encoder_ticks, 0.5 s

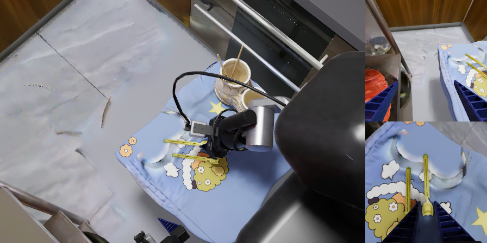R joints -15 -16 42 -64 -16 28 -88, 312 -83 39, 43 32 -85, 60 -80 0, 27. L joints 41 16 -14 -115 10 12 93, 232 223 206, 80 -11 -60, -12 -99 1, 103. Camera 126 197 1347, 20 -21 -96, -73 -69 0
1882,1865,2524,1320,1867,2364,1042,27,2516,2225,1887,739,2160,2180,3109,103

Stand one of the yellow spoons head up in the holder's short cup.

1793,1924,2557,1526,1803,2261,1005,0,2516,2225,1887,739,2160,2180,3109,103
